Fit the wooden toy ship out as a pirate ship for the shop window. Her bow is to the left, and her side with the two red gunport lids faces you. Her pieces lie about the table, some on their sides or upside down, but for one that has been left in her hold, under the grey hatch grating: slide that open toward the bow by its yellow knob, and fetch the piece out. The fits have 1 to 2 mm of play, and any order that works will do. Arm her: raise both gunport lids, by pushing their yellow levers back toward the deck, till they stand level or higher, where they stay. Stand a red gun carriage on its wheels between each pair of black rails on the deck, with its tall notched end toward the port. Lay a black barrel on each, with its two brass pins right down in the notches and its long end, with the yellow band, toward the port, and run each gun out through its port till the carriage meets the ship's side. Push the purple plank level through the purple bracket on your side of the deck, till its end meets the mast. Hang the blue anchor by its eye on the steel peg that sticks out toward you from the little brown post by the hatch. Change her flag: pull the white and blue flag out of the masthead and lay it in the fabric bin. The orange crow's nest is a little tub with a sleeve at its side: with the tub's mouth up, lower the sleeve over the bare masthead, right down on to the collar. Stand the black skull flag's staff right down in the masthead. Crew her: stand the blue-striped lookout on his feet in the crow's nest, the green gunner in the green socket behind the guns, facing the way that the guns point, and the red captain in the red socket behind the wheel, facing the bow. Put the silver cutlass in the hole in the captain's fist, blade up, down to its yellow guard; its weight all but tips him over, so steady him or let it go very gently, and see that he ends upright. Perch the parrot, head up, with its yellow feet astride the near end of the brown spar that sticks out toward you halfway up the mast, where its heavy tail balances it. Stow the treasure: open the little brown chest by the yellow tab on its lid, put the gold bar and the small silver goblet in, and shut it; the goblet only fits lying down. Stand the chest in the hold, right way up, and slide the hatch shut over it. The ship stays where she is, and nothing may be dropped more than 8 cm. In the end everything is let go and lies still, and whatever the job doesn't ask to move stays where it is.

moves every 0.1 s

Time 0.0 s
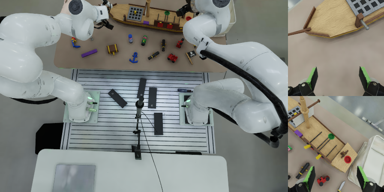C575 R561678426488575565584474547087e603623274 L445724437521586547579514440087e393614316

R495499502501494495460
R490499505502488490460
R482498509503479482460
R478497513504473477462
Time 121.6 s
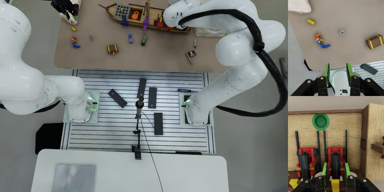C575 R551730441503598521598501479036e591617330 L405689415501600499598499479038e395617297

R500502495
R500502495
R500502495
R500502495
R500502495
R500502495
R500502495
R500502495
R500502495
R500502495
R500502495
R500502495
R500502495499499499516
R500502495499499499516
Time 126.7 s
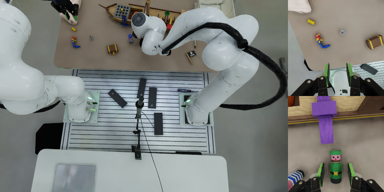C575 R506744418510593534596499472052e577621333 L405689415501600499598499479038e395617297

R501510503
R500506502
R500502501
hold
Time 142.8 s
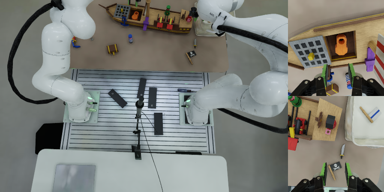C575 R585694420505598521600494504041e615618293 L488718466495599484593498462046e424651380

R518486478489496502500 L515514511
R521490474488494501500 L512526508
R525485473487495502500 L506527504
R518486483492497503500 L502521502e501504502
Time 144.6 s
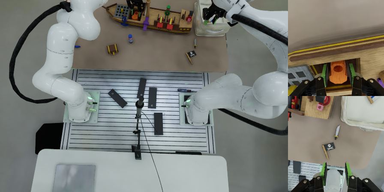C575 R596688408500600501599500513041e618619292 L492743467495598483592499462046e427659384

L499507499
L499503499
hold
hold
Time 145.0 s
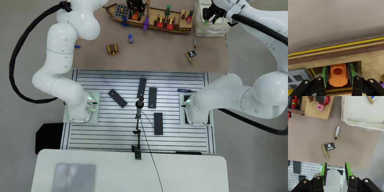C575 R596688408500600501599500513041e618619292 L492744467495598483592499462046e427658384

hold
hold
hold
hold
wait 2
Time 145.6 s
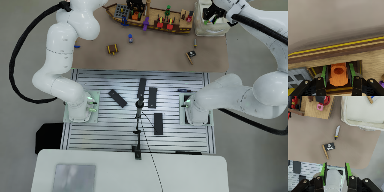C575 R596688408500600501599500513041e618619292 L492744467494598483592499462046e427658384

L500500500501500500460
L500500500501500500460
L500500500500500500460
L500500500500500500467
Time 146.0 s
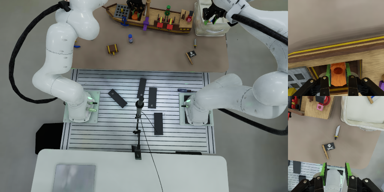C575 R596688408500600501599500513041e618619292 L492744467494599484592499462031e427657383

L501500500500500500470
L501500500500500500470
L500489501500500500470
L500477501
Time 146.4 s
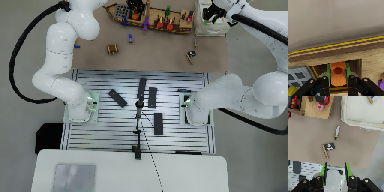C575 R596688408500600501599500513041e618619292 L492742467495599484593499462031e427657383

L500465500
L500462498
L497467495501499501490
L494471493503499501490
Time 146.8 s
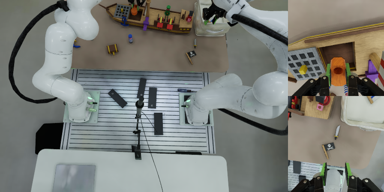C575 R596688408500600501599500513041e618619292 L491727467494599485593500463031e426653380

L487475486509497502490
L483483483511497502490
L475484474514496503490
L481490481510496502490
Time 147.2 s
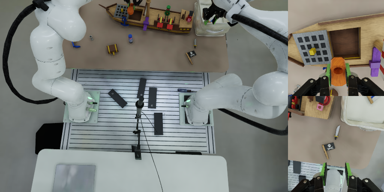C575 R596688408500600501599500513041e618619292 L485719461492600498594507467031e420636369

L481486475515495502490
L489492483511496501490
L483485471517495502490
L492485466522492501490
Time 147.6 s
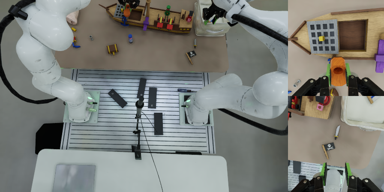C575 R596688408500600501599500513041e618619292 L480714453489598516596515476031e413623352

L501488456528492501490
L517497452527492501490
L523501460527492500490
L528501462527493499490
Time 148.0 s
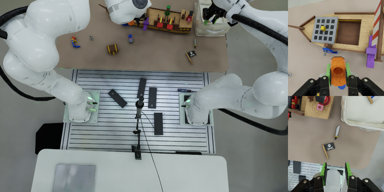C575 R596688408500600501599500513041e618619292 L487710433484582555598521497031e408616331

L526499459528493499490
L525501460528493498490
L527506460528494497490
L527520461527495496490
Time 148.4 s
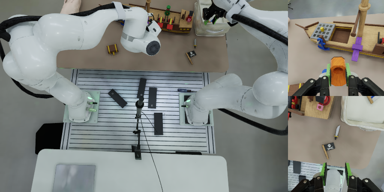C575 R596688408500600501599500513041e618619292 L498712416481555581598515513031e413617327

L528529461527495496490
L527537463525496496490
L526538466524497496490
L518533477517498497490
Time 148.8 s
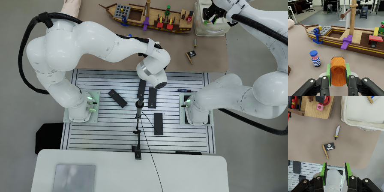C575 R596688408500600501599500513041e618619292 L508726400480525595598503520031e432626338

L512529484512499499490
L505520497505499499490
L501517501
L499509502
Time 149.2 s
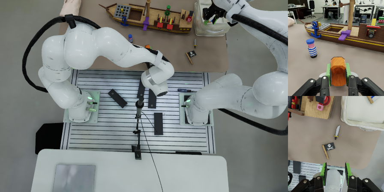C575 R596688408500600501599500513041e618619292 L510735398479519596598500521031e443635343

hold
hold
hold
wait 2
L499502500499500501490
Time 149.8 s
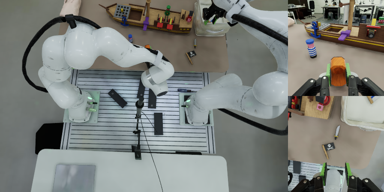C575 R596688408500600501599500513041e618619292 L511735398479518596598500521031e443635343

L500505499498501501490
L500506500
L500506500
L500506501
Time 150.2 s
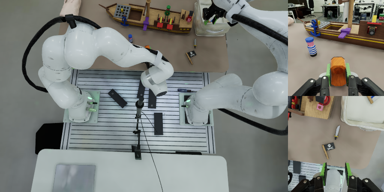C575 R596688408500600501599500513041e618619292 L510737398480520596598502520031e443635343

L501507501
L501505501
L501503500
L501503500
L501503500
L501503500
L501503500
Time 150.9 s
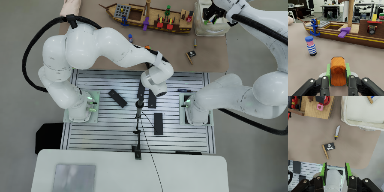C575 R596688408500600501599500513041e618619292 L510738398480520596598502520031e443635343

L501503500
L501503500
L501503500
L501503500
L501503500
L501503500
L501503500
R500500500500500500525 L501503500499500500516
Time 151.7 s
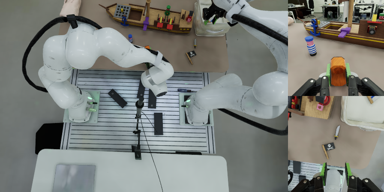C575 R596688408500600501599500513041e618619292 L510738398480519596598501520031e444636343

R500500500500500500525 L501503500499500500516
R500500500500500500522 L501503500499500500516
R500500500500500500513 L499499501501500500508
R489505498499500500500 L502490490
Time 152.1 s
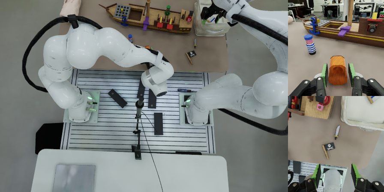C575 R595688408500600500599500513066e617619292 L511739397480520596598501520046e444636343

R477511496498500499500 L504485479
R456520493495499498500 L503482476
R444524492494498498500 L500484482499500500500
R438527492493499499500 L491485494496500500500
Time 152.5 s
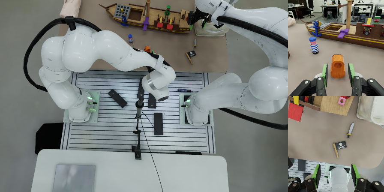C575 R577696404502600493599499515066e613617299 L512733389480521596598501520045e440632338

R440526492494499499500 L484483499493500501500
R441525492493499499500 L468470507488501501500
R439524492493499498500 L456462511484502501500
R439525492493498499500 L444457515480503501500
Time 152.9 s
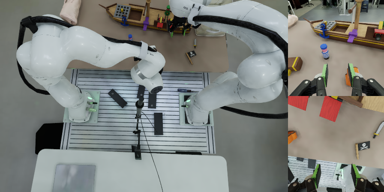C575 R551708401504598483598499518066e603615311 L499720393481537591598507518045e419620327

R439525492494498499500 L441459514478503501500
R440525491494499499500 L438469514476503500500
R439525492493499498500 L435475516476504500500
R442524493493499499500 L433486515475505500500
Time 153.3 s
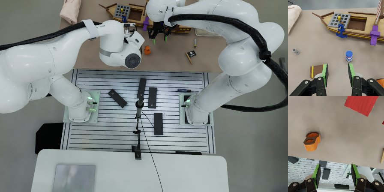C575 R526719397506596473598499520066e589616325 L473707399484565575599513510045e387617299

R445521494493499499500 L434490514474506500500
R462522495496499499500 L433490515474507499500
R476525497497500499500 L433489514475507498500
R492523499 L434488513475507498500
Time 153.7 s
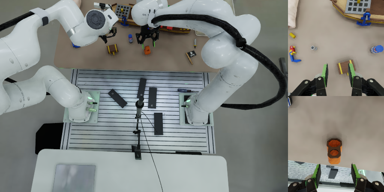C575 R512730395508594467598499521066e577621334 L444703406490587547599513497045e368622294

R497518500 L436485514475507498500
R500508500 L437479515476507497500
R500502499 L438477515476507496500
L447477513479507497500
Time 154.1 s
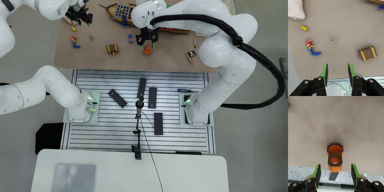C575 R512734395507594467598500521066e576622335 L417695412497599516599505484045e361624298

L456480513482506497500
L472485509488504498500
L479490505492503498500
L492496501497502499500
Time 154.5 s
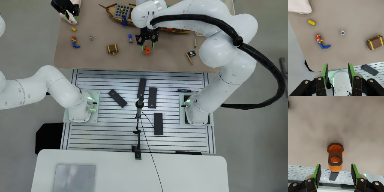C575 R511733395507594467598500521066e576622335 L405689415500600500598500478045e363621304

hold
hold
hold
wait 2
R499505504509501502500
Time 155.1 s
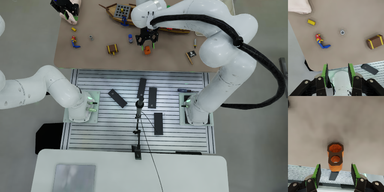C575 R511733396507595469598500521066e577621334 L405689415501600500597499478045e363621305

R498510508518502504500
R499513502514502503500
R502513497504501500500
R500516502
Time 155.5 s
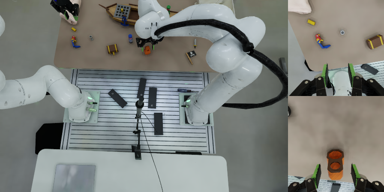C575 R511737396504598482598499518066e580619330 L405689415501600500597499478045e363621305

R499519501
R499518498
R499515498
R499510500
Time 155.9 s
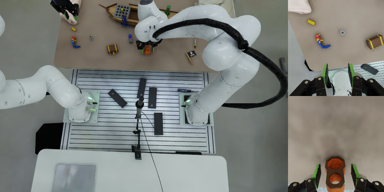C575 R511745396505598482598499518066e578620332 L405689415501600500597499478045e363621305

R499508500
R499503500
hold
hold
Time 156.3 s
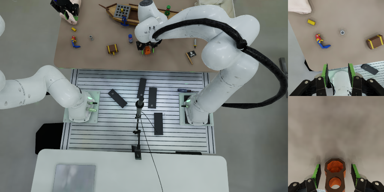C575 R512746396504598482598499518066e577620332 L405689415501600500597499478045e363621305

hold
R499500500500500501460
R499501500500500500460
R500501500500500500460
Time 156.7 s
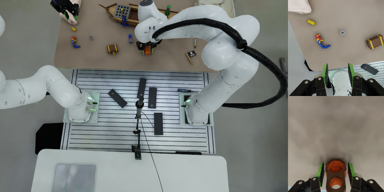C575 R511746396504598482598499519049e577620332 L405689415501600500597499478045e363621305

R500501500500500500460
R501500501500500500460
R500500501500500500460
R500489500500499500460
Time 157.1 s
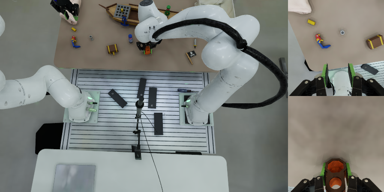C575 R511746396504598482598499519041e577620332 L405689415501600500597499478045e363621305

R500478500500499500460
R501478501500493501490
R502487503501487501490
R502498506502475502490
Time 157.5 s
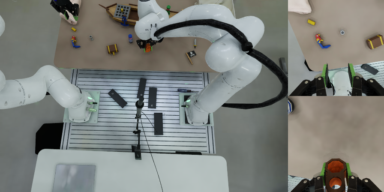C575 R511739397505599484594501534041e580619330 L405689415501600500597499478045e363621305

R501498508503466503490
R501498508503463503490
R502498509503461502490
R502498508503461501490
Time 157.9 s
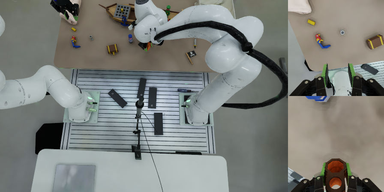C575 R511738400508599492560502580041e579619330 L405689415501600500597499478045e363621305

R503498508503461501490
R503498508502461500490
R504498509502461499490
R503498509501461497490
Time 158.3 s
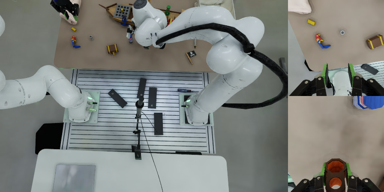C575 R512738403511599499513499599041e580619329 L405689415501600500597499478045e363621305

R502498508501461497490
R502498507500467497490
R502498506500473498490
R503504504500482498490
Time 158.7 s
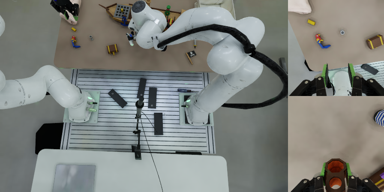C575 R512737406514599506460500592041e580619328 L405689415501600500597499478045e363621305

R501510502501489499490
R501516501501495499490
R500518502
R500510502
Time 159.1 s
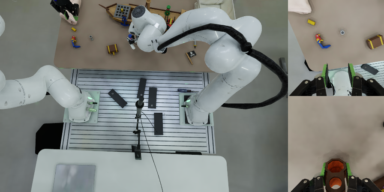C575 R513743406514599508454500589041e578619330 L405689415501600500597499478045e363621305

R499503501
R500498500
hold
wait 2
R500502500499501500490
